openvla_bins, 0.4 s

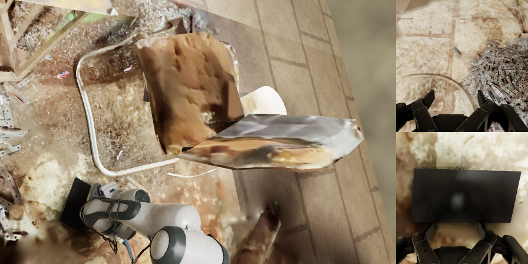R -425 317 1495, -70 27 66, 16 -84 51, 89. L -893 260 421, -75 -24 62, 65 -10 75, 89. Camera 1376, 70 -26 -67

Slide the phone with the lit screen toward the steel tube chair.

106 120 108 91 141 163 255 128 128 128 128 128 128 255
